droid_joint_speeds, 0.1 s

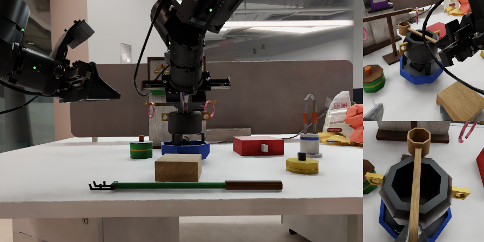R joints 41 118 87 -9 32 24, 472 -8 131, 82 3 -57, 3 -100 0, 7. L joints -9 87 34 36 31 12, 388 138 155, 69 -67 -26, -70 -72 0, 50. Camera -32 -14 118, 100 3 -3, 3 -100 -2

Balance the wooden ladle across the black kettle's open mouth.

[-0.03, -0.04, -0.10, 0.13, -0.10, -0.02, 0.74, 0.00, 0.00, 0.00, 0.00, 0.00, 0.00, 0.42]
